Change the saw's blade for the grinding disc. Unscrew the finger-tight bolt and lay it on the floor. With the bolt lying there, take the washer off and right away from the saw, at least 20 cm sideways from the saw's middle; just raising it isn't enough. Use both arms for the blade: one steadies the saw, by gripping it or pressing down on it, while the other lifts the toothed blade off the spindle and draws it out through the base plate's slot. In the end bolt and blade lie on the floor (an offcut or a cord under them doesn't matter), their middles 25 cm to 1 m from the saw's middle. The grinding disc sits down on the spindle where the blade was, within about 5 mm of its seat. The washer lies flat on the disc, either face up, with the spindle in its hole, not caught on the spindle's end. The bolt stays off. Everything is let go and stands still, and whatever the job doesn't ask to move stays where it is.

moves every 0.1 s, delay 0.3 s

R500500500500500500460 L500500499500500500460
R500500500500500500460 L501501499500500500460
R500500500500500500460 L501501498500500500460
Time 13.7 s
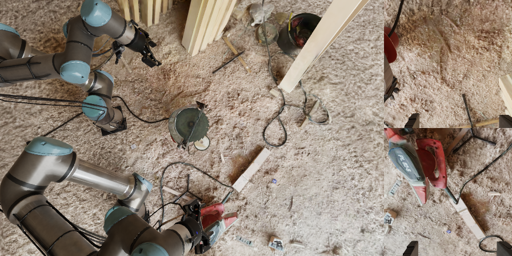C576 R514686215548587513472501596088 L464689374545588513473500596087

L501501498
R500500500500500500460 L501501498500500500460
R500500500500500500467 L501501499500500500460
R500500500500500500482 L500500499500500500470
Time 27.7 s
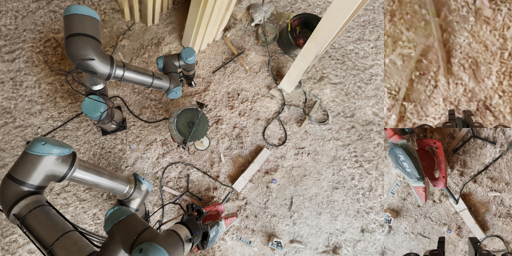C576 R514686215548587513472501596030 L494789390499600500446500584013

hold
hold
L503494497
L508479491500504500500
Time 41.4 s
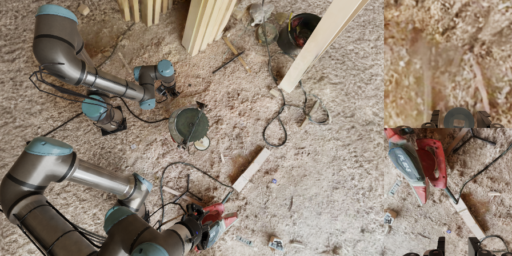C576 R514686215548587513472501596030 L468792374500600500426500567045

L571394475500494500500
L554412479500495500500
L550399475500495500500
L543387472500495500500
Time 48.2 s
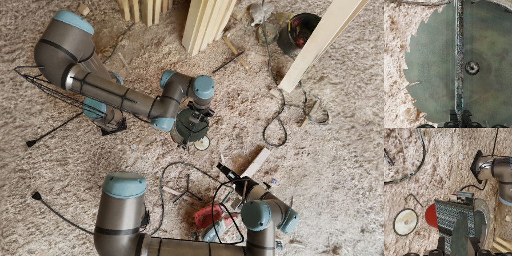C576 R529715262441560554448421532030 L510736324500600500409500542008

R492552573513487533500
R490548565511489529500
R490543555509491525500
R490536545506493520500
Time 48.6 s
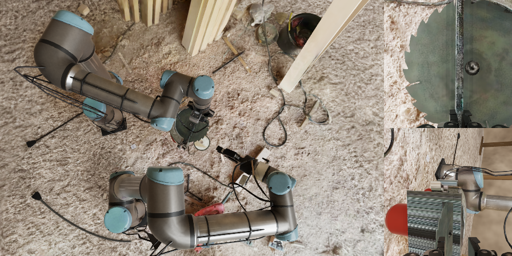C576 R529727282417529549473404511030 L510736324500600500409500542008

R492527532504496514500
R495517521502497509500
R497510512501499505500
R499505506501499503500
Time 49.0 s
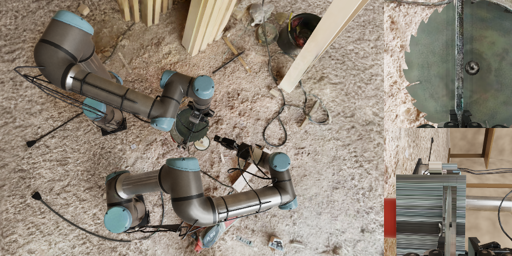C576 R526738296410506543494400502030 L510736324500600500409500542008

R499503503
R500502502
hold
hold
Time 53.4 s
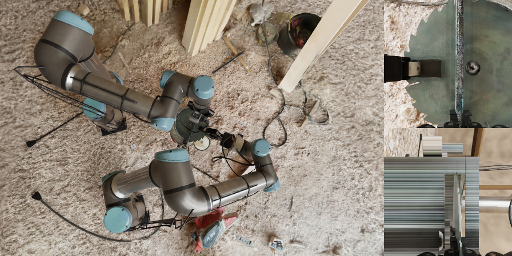C576 R508740308409499541501400500004 L510736324500600500409500542008

hold
hold
hold
R508500497
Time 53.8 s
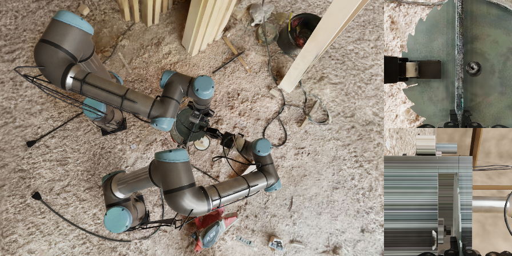C576 R508738308409498541501400499004 L510736324500600500409500542008

R526500490
R550500478
R571501465
R582502455
R579503451
R564504456
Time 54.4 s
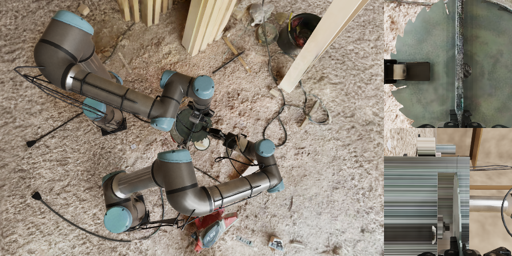C576 R513738306409498541501400499004 L510736324500600500409500542008

R543503468
R525503480
R513502489
R506502494
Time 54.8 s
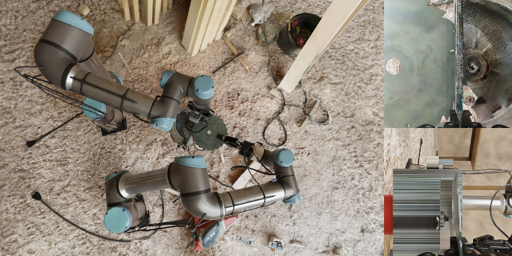C576 R532738296409498541501400499004 L510736324500600500409500542008

R503501496
R502501498
R501501498
hold
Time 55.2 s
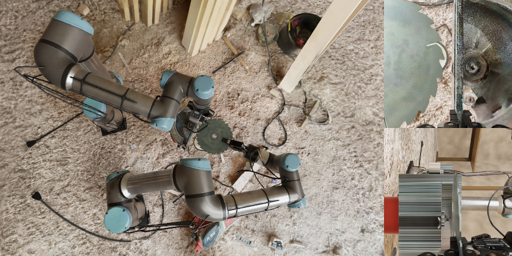C576 R536739293409498541501400499004 L510736324500600500409500542008

hold
hold
hold
hold
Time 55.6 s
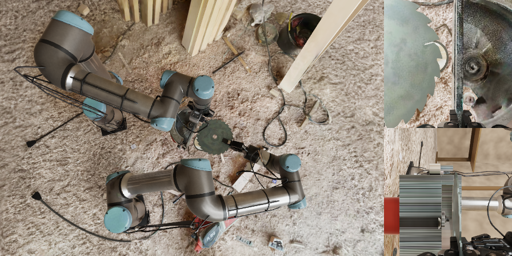C576 R537739292409498541502400499004 L510736324500600500409500542008

R501503503499500500497
R504512508497501498497
R509525517494503495497
R516540528490506491497
R524554538487509487497
R533564548485512484497
R541570557484515483497
R548571564485517482497
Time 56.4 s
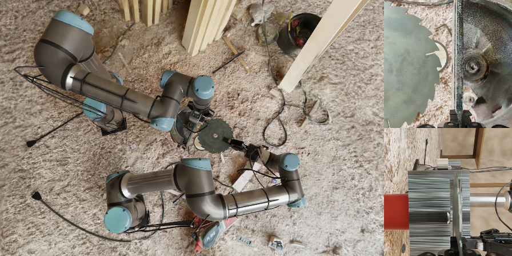C576 R539744295410504543498400504004 L510736324500600500409500542008

R554567568486520482497
R557560571489521483497
R558550571491522485497
R556540569494521487497
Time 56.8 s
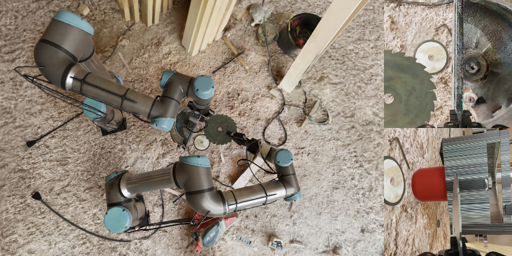C576 R547760308417522551485403518004 L510736324500600500409500542008

R551529564497520489497
R544520557499517491497
R535512547500514493497
R525507535501510495497
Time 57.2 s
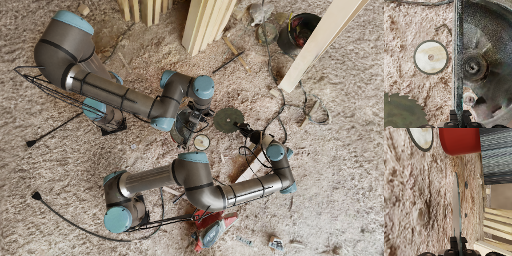C576 R561774324431537562477407530004 L510736324500600500409500542008

R516503523501507497497
R509502514501504498497
R504501508
R502500504
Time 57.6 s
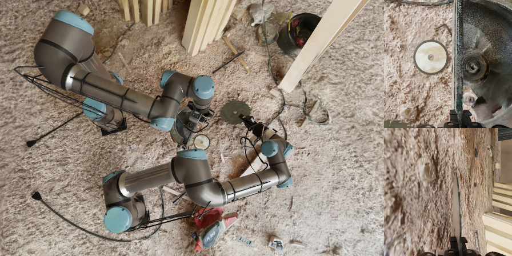C576 R570778336442542570475409533004 L510736324500600500409500542008

R501500503
R500499502
hold
R500499501500500500540 L500500500500500500538
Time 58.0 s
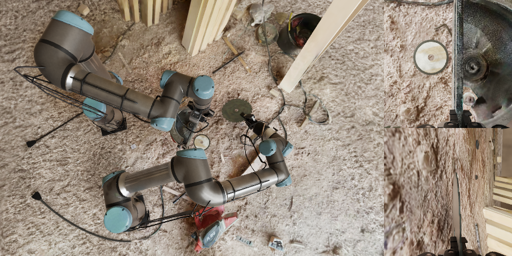C576 R572778338444542571474409533004 L510736324500600500409500542008

R500499500500500500540 L500500500500500500538
R500500500500500500540 L500500500500500500538
R500500500500500500540 L500500500500500500538
R500500500500500500540 L500500500500500500532
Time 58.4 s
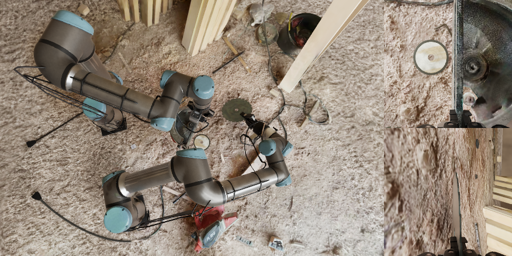C576 R572778338444542572474409533004 L510736324500600500409500542008

R500500500500500500540 L500500500500500500517
R500500499500500500540
R500500499500500500540
R500500499500500500538
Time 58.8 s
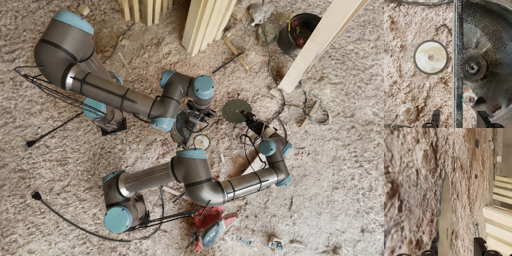C576 R572778339444542572474409533043 L510736324500600500409500542045

R500500500500500500525
R500500500500500500511
R500500500500500500505
hold
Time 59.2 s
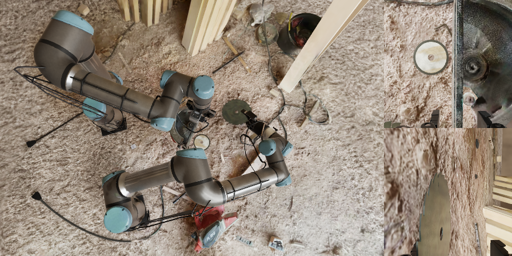C576 R572778339444542572474409533080 L510736324500600500409500542046

hold
hold
R508500490
R522500472
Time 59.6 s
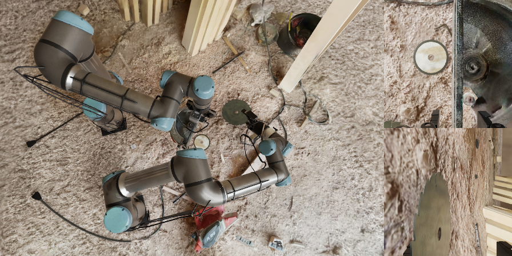C576 R572778339444542572474409533088 L510736324500600500409500542046

R529500462
R526501466
R519501476
R511501486
R505502493
R503502497
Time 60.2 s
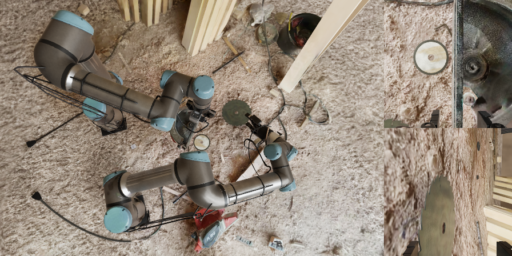C576 R577778332444542572474409533088 L510736324500600500409500542046

R501502498
R501502499
hold
hold
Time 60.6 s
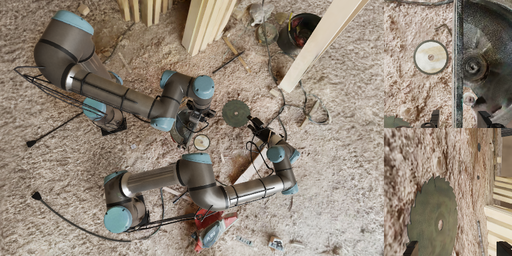C576 R579778329444542572474409533088 L510736324500600500409500542046

hold
hold
hold
hold
